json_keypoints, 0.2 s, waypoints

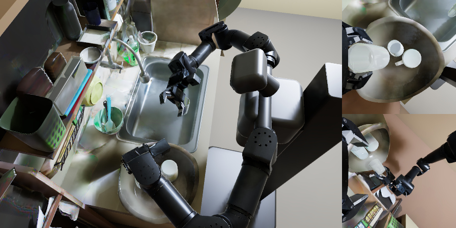R 356 51 388, 0 100 0, 70 0 72, 107. L 414 328 321, -2 0 -100, -71 70 1, 70. Camera 237 624 1336, 11 -51 -85, -98 -21 0
{"right": {"points": [356.7, -68.7, 388.6, 312.2, 51.1, 343.0, 400.2, 51.6, 433.9]}, "left": {"points": [416.2, 328.3, 441.1, 382.0, 359.3, 321.6, 446.1, 296.2, 320.7]}}

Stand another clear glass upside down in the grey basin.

{"right": {"points": [356.5, -69.0, 388.9, 312.3, 50.8, 343.1, 400.4, 51.3, 433.9]}, "left": {"points": [420.9, 336.7, 437.7, 390.8, 367.5, 319.5, 444.9, 315.4, 316.1]}}
